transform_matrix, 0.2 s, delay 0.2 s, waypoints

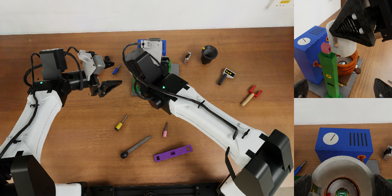R 431 1 240, 84 -5 -54, -5 -100 2, 64. L 385 125 232, 35 -89 -31, -93 -37 1, 76. Camera 70 30 787, 37 -2 -93, -3 -100 1
right matrix: 0.537 -0.052 0.842 0.431 -0.015 -0.999 -0.052 0.001 0.843 0.015 -0.537 0.240; gripper: 0.064
left matrix: 0.123 -0.929 0.349 0.385 -0.283 -0.369 -0.885 0.125 0.951 0.010 -0.308 0.232; gripper: 0.076

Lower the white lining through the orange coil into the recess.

right matrix: 0.534 -0.078 0.842 0.432 -0.020 -0.997 -0.080 0.000 0.845 0.026 -0.534 0.236; gripper: 0.023
left matrix: 0.130 -0.931 0.342 0.384 -0.276 -0.365 -0.889 0.125 0.953 0.021 -0.304 0.232
